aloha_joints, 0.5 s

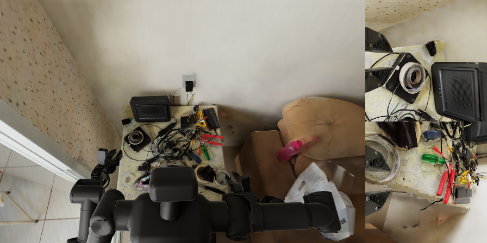R joints 8 -98 71 -128 -52 -33 -31, 269 -304 46, 74 30 -60, 37 -93 0, 33. L joints 35 19 33 -152 31 63 -11, 357 338 125, 80 -11 -59, -14 -99 0, 26. Camera -87 -43 1302, 48 2 -87, 3 -100 0
[0.616, 0.339, 0.570, -2.650, 0.540, 1.097, -0.193, 0.24, 0.133, -1.713, 1.240, -2.237, -0.902, -0.574, -0.537, 0.31]

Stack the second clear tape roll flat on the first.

[0.616, 0.339, 0.570, -2.650, 0.540, 1.097, -0.193, 0.25, 0.125, -1.662, 1.227, -2.197, -0.900, -0.552, -0.528, 0.32]
